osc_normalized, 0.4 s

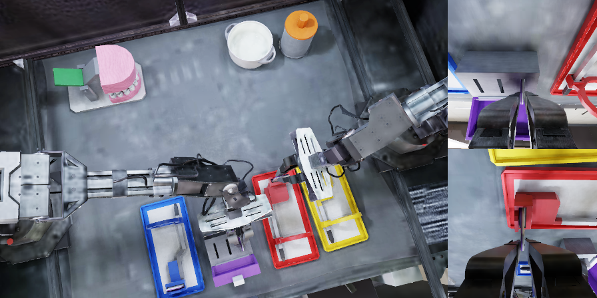R -54 -136 83, 0 48 -88, -100 -1 0, 3. L -174 -12 58, -50 -3 -86, 6 -100 0, 1. Camera -159 20 887, 24 -5 -97, -23 -97 -1

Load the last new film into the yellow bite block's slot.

[0.000, 0.000, 0.000, 0.000, 0.000, 0.000, 1.00, -0.004, -0.013, 0.072, 0.000, 0.000, 0.000, 1.00]
